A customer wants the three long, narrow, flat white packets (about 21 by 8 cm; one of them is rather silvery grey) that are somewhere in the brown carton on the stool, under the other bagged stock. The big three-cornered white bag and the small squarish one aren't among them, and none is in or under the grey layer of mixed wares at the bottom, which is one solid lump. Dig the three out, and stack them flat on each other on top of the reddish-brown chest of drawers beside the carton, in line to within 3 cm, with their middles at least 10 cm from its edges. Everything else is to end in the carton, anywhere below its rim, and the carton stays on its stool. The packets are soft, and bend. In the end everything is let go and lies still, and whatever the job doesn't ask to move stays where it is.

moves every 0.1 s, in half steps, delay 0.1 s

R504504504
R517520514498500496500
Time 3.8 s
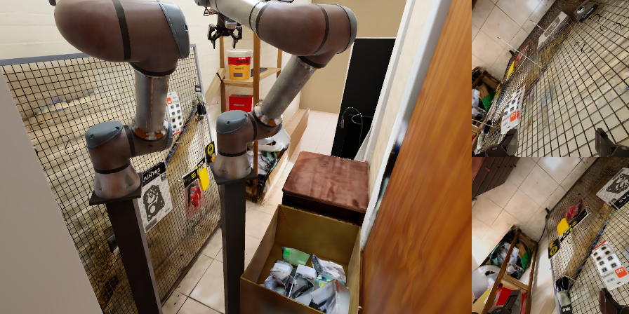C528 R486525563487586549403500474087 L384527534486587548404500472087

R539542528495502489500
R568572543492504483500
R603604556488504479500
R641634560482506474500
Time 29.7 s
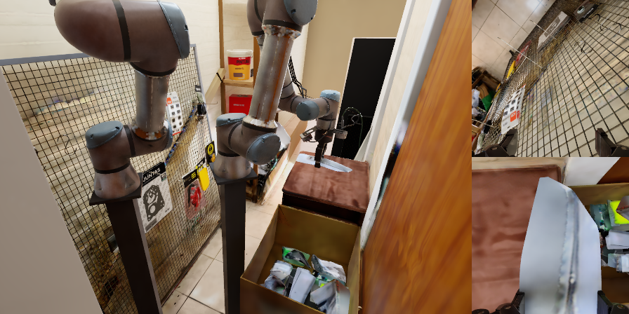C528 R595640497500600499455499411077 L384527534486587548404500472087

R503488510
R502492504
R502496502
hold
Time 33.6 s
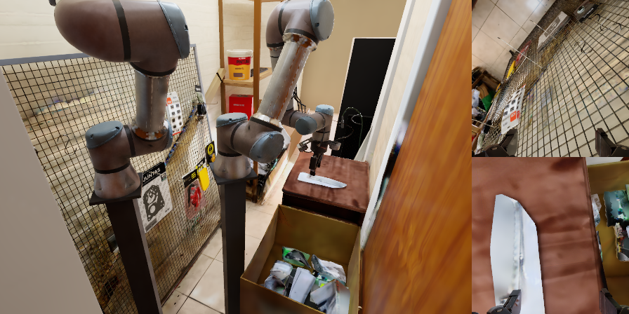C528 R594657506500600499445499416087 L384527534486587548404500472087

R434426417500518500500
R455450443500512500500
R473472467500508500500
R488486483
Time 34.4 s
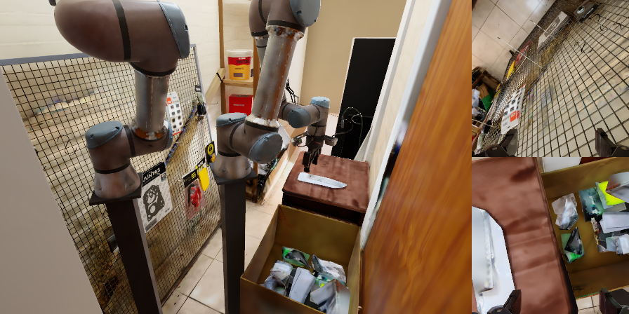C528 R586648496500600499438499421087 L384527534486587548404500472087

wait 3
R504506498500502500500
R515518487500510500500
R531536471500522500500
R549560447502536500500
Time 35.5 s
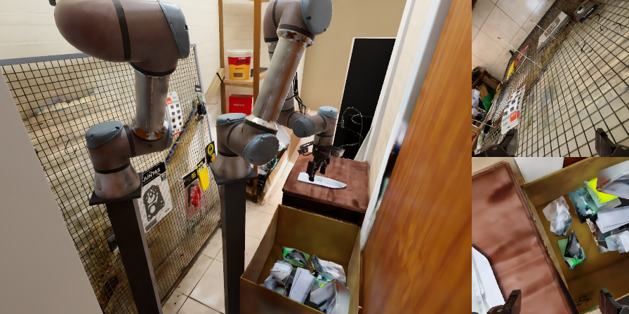C528 R594660485499600500421499439087 L384527534486587548404500472087

R546640360500570498500
R530656340500576498500
R505672322500582498500
R498638355500566500500
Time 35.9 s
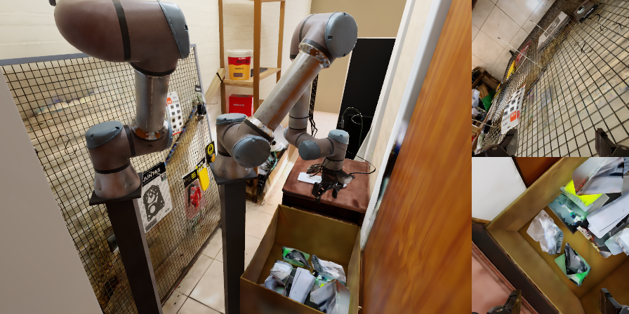C528 R600678466500600500405500468087 L384527534486587548404500472087

R476660335500574500500
R449674324500578500500
R451642359500564500500
R424656348500570500500
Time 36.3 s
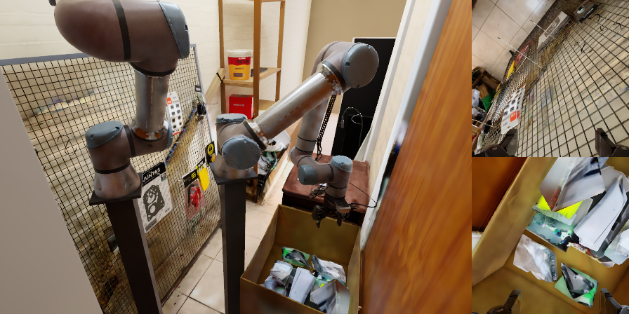C528 R597698446500600500400500499087 L384527534486587548404500472087

R402662350500572500500
R378670350500576500500
R397632385500560500500
R387626399500558500500
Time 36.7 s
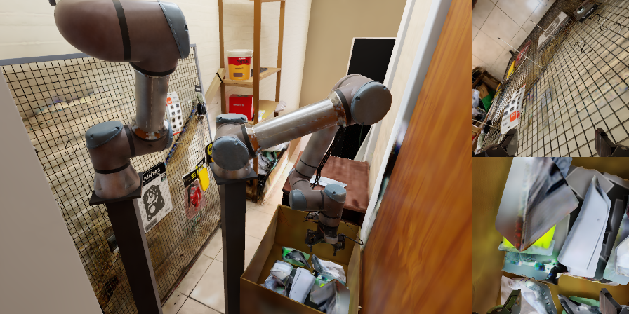C528 R585717428500600500404500528087 L384527534486587548404500472087

R390610417500552500500
R394598429500546500500
R413578447500536500500
R441552466500524500500
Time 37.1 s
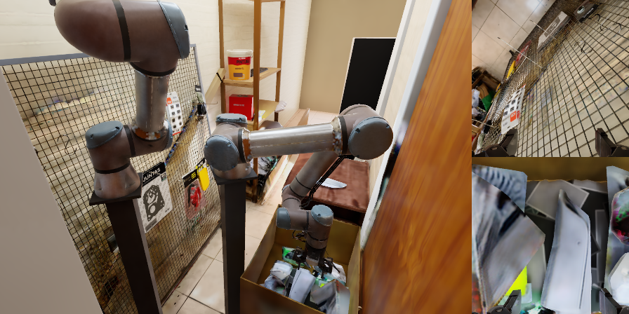C528 R572729418499600500412499547087 L384527534486587548404500472087

R464532480500514500500
R481516490500508500500
R490508495
R496504498
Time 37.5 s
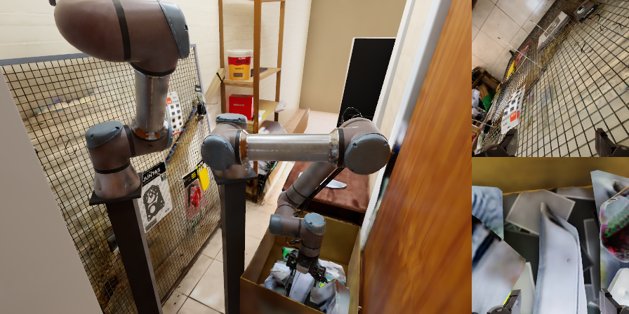C528 R568733416499600500415499552087 L384527534486587548404500472087

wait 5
R500526500500496500500
R500574500500486500500
R496598500500482500500
R496586500500484500500
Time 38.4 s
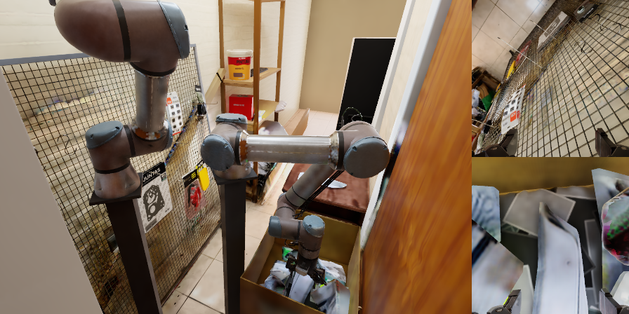C528 R568738416499600500414499551087 L384527534486587548404500472087

R496562500500490500500
R498534500
R498516500
R500508500
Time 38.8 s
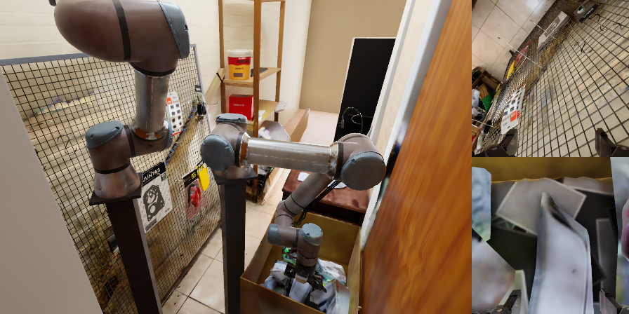C528 R568745416499600500412499547087 L384527534486587548404500472087

hold
hold
hold
hold
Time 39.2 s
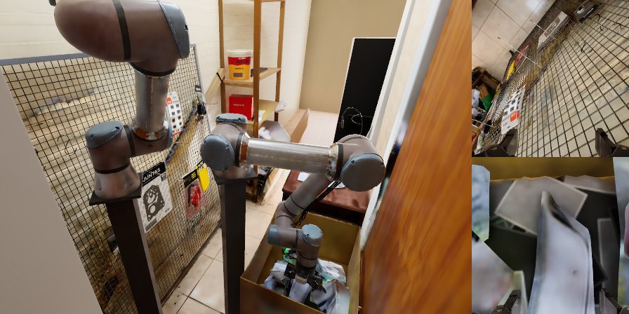C528 R568746416500600500412500547087 L384527534486587548404500472087

hold
R500498500500500500460
R500500500500500500460
R500500500500500500460
hold
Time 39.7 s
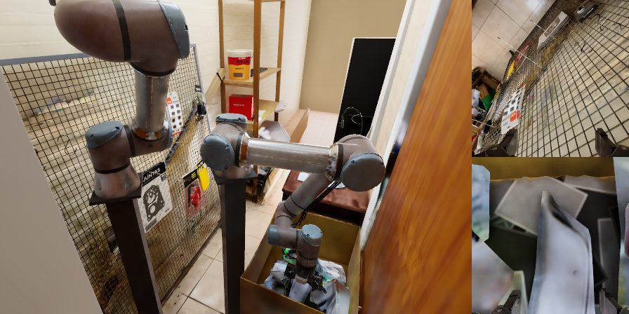C528 R568746416500600500412500547073 L384527534486587548404500472087

R500500500500500500460
R500500500500500500460
R501452506500500500460
R505404511500500500460
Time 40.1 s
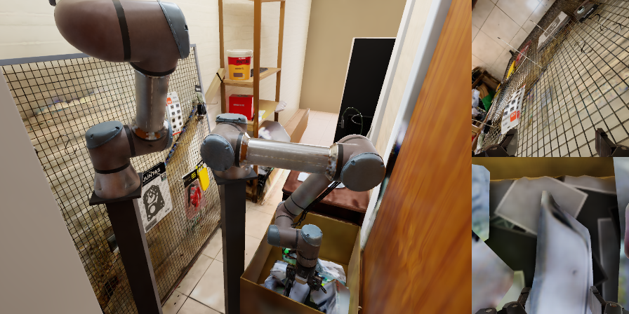C528 R567746416499600500412499547068 L384527534486587548404500472087

R512366525500490500490
R516346538500482500490
R521346556500466500490
R525354571500452500490
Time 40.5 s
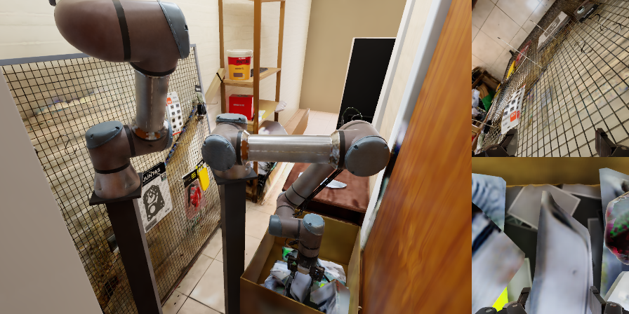C528 R569730419499600500410499543068 L384527534486587548404500472087

R528360581500442500490
R530364587500436500490
R531368591500434498490
R531368593500432498490
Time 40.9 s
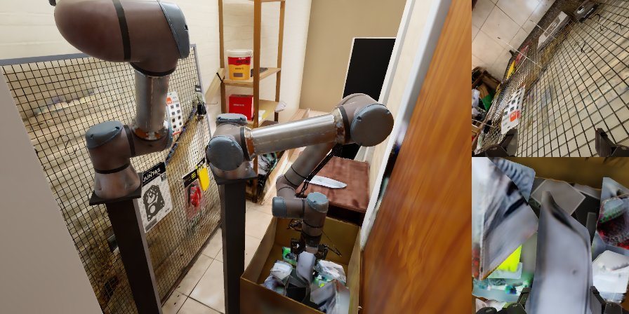C528 R572713428499600500402499520068 L384527534486587548404500472087

R533370594500432498490
R533370596500432500490
R533370596500432500490
R531370595500430500490
